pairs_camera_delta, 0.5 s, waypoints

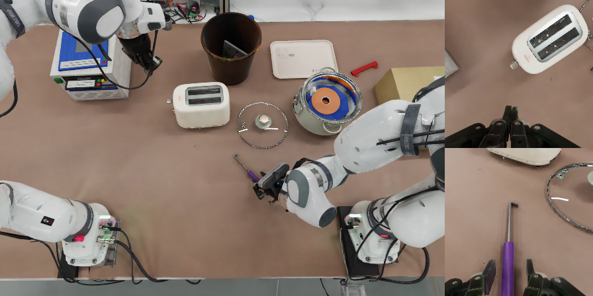R 146 120 1052, -44 -21 87, 76 -61 23, 40. L -228 -236 820, 1 36 93, 88 45 -18, 0. Camera 1061, -1 -35 -94

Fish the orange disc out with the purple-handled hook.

R: position x=-8 y=+6 z=+9 rotation rx=-0.9 ry=+0.6 rz=-0.9 grip=-1 | L: position x=+0 y=+0 z=+0 grip=-1
